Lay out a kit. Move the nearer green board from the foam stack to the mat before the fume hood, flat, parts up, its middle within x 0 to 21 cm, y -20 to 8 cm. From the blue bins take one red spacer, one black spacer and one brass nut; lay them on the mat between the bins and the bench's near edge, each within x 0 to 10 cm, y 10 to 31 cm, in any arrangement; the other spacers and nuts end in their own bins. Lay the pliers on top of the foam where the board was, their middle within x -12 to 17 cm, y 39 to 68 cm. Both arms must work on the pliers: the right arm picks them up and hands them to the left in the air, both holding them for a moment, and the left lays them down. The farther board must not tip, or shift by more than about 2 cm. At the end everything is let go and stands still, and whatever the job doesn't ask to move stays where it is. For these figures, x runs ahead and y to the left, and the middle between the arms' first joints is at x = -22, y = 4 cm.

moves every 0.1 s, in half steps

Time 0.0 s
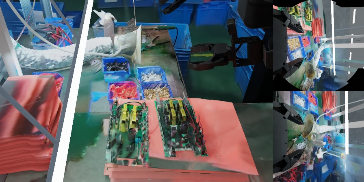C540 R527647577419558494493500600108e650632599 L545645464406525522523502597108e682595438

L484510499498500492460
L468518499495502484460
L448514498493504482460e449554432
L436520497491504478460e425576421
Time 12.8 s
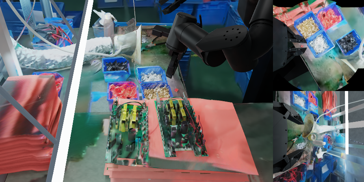C540 R527647577419558494493500600108e650632599 L537682486482598509546501589022e572603406

L443496524502492506500
L433498527502490508500
L433498525502490508500
L433500525504490506500
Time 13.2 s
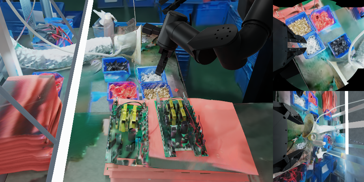C540 R527647577419558494493500600108e650632599 L524682491477597509540501592021e567605412

L431498525504492506500
L431498525502492508500
L433498527502490508500
L435500527504490506500
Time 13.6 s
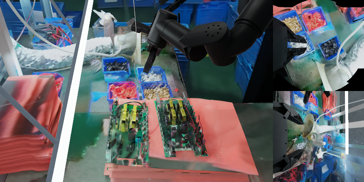C540 R527647577419558494493500600108e650632599 L511682496472596508534502594021e562606419

L435498527504492506500
L433498525504490506500
L433498527504490508500
L433498525502490508500
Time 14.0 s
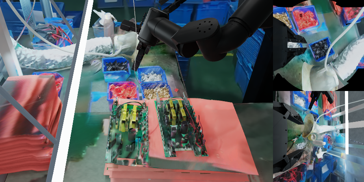C540 R527647577419558494493500600108e650632599 L497682501467594508528502596021e557606426

L439498526502492506500
L461498516502496504500
L467500513502496502500
L465502515502494502500
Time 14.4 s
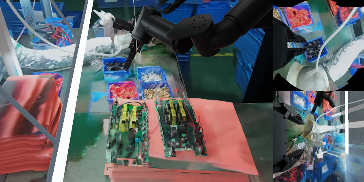C540 R527647577419558494493500600108e650632599 L489682504464593508524501597021e554606432

L465498515502494504500
L474500511
L480500509502498502500
L482500509
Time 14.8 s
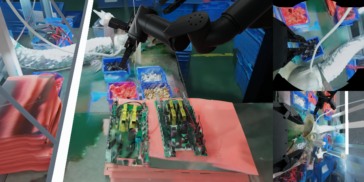C540 R527647577419558494493500600108e650632599 L483682506462592508522501598021e552606436

L484500507500498502500
L486500507
L488500508500498502500
L486500505
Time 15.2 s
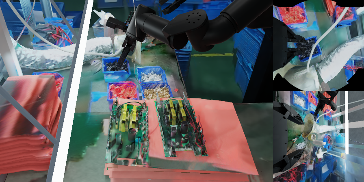C540 R527647577419558494493500600108e650632599 L481682508461592507520501598021e551605438

L490500506
L494500504
L500500502
hold
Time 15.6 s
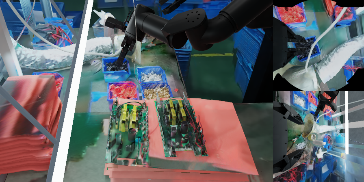C540 R527647577419558494493500600108e650632599 L480682508460592507520501598021e551605439

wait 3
L490506506502498500500
L480514511502496500500
L478518511
L484518509
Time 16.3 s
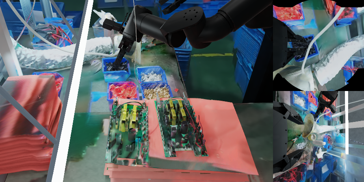C540 R527647577419558494493500600108e650632599 L476685510460592507519500598021e550605443

L488514506500498502500
L490512508
L496508506
L500510504
